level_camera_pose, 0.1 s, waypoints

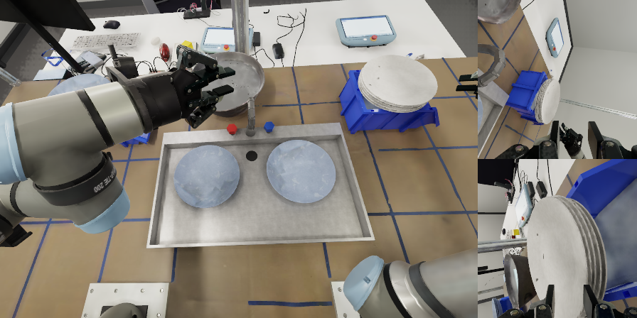R 633 452 430, -71 51 48, 43 86 -28, 31. L -37 261 277, 73 32 61, 16 -94 31, 31. Camera 687, -5 91 41, 100 6 0
R658613358429551548543586472031 L491565319573532561516406531031

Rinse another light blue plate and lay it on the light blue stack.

R658613357429551548542586472031 L491565319572533561516406531031
